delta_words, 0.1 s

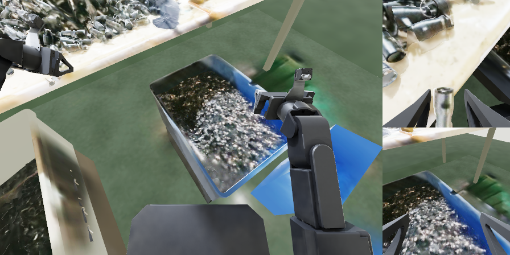R 243 388 338, -3 38 93, 100 3 2, 99. L -398 363 421, 13 81 56, 98 -1 -22, 45. Base. Camera 381, 0 87 50, 100 1 0

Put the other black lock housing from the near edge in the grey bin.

R right 0 open 1 L down 4 away 2 tipaway 0 close 45 B500500500
